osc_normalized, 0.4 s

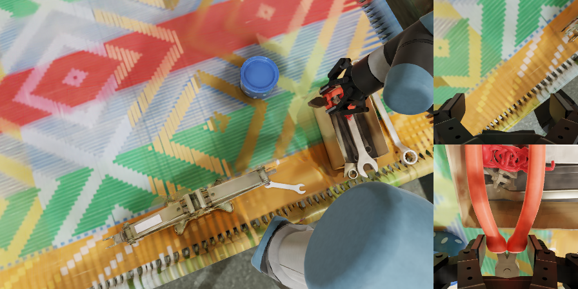R 393 -463 122, 6 40 -92, -99 14 -1, 42. L 326 302 305, -1 -1 -100, -67 -74 2, 85. Camera 211 -94 888, 23 -9 -97, -37 -93 0

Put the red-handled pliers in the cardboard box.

[0.001, 0.002, -0.007, -0.004, 0.007, 0.007, -0.41, 0.000, 0.000, 0.000, 0.000, 0.000, 0.000, -1.00]
